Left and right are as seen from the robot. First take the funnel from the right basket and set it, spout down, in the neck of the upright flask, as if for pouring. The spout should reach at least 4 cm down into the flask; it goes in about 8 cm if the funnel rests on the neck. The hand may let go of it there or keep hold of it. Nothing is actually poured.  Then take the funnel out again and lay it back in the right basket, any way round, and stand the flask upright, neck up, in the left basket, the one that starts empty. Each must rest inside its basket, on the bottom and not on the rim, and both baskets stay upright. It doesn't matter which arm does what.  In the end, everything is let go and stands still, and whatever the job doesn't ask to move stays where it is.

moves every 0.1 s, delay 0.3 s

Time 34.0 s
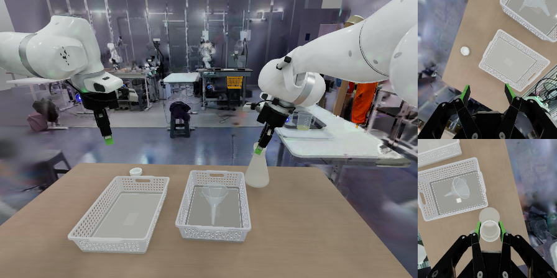C523 R546583429468594511530499595049e577501304 L415567407500599517549515414088e379495281

R499470499 L481497495
R488478494 L476497494
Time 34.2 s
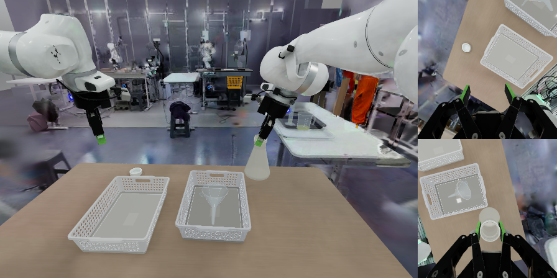C523 R546576428468594511530500595049e577500303 L410566406500599517549515414088e378494279

R476489490 L473497494
R468496487 L469495493
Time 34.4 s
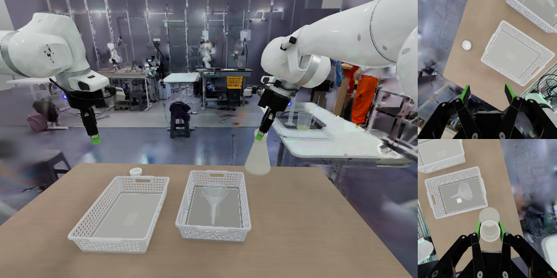C523 R545569428468594511530499595049e577500302 L406565405500599517549515414088e377494278

R469498487 L470495493
R472500487 L471496492
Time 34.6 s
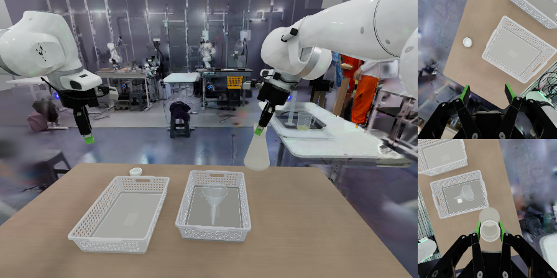C523 R538566426468594510530500596049e576499301 L398564404500599517549515414088e376494275

R470500488 L470496493
R470499488 L470496493
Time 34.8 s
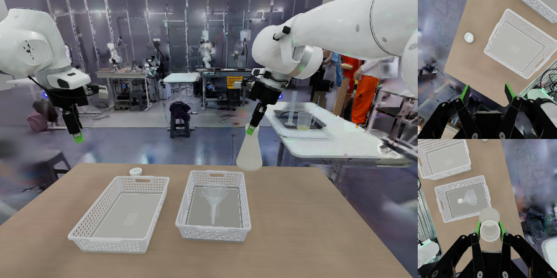C523 R532566423468594510530500595049e575499299 L392563403500599517549515414088e375494273

R470500488 L471496493
R471500488 L470496493
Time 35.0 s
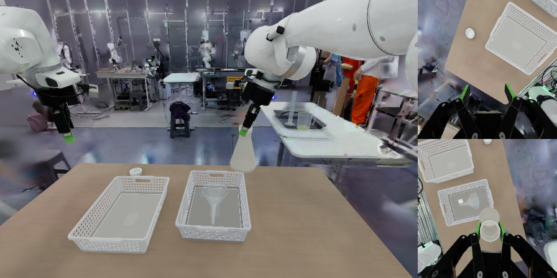C523 R527566422468594510530500596049e574498298 L387562402500599517549515414088e374494272

R470500488 L470495493
R470499488 L470495493
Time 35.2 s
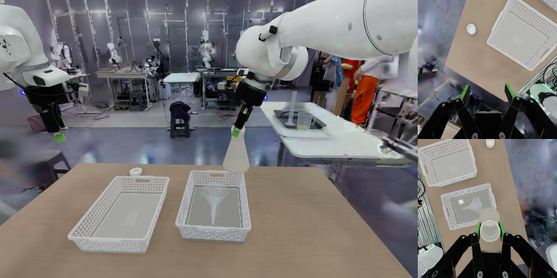C523 R518566419468594510530500596049e573498297 L379561401500599517549515414088e374495270

R470500488 L470496493
R471500488 L475497494
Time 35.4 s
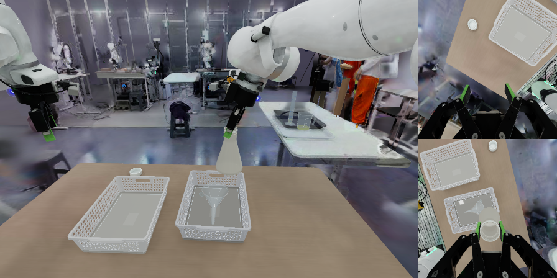C523 R513566417468594510530500595049e572498297 L374560400500599517549515414088e373495269

R470500488 L479497495
R469500488 L490498498
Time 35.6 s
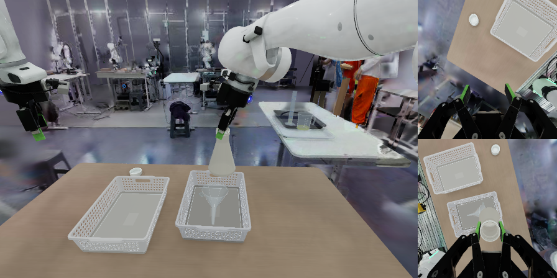C523 R506566414468594510530500595049e571498296 L367559399500599517549515414088e372495268

R469500489 L497499499
R470500490
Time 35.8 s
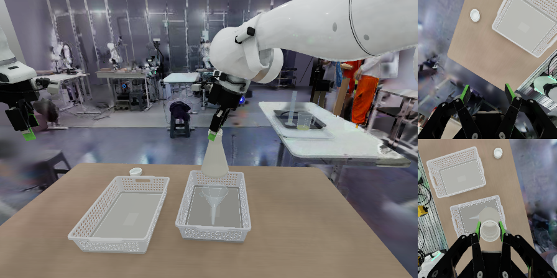C523 R498566411468594510530500595049e569498296 L362559398500599517549515414088e372495267

R470499490
R469500489
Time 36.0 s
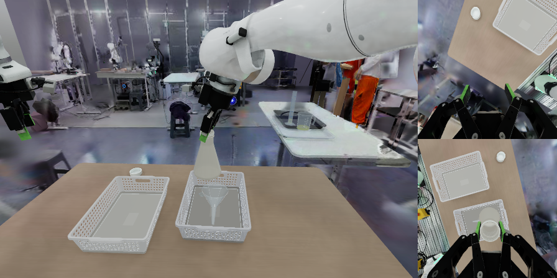C523 R493566409468594510530500595049e568498296 L362559398500599517549515414088e372495267

R469500489
R470500490
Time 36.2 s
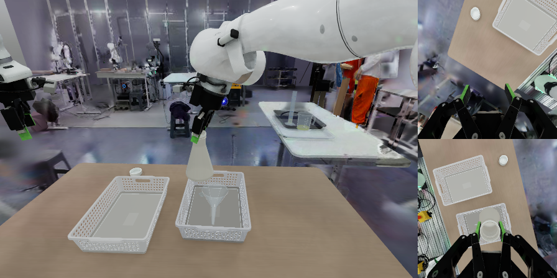C523 R486566407468594510530500595049e567499296 L362559398500599517549515414088e372495267

R470499490
R469499490
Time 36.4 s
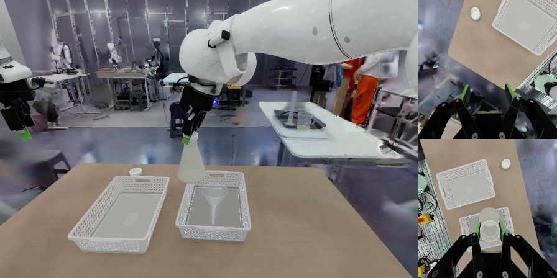C523 R479566404468594510530500595049e565499297 L362559398500599517549515414088e372495267

R469499489
R469500490
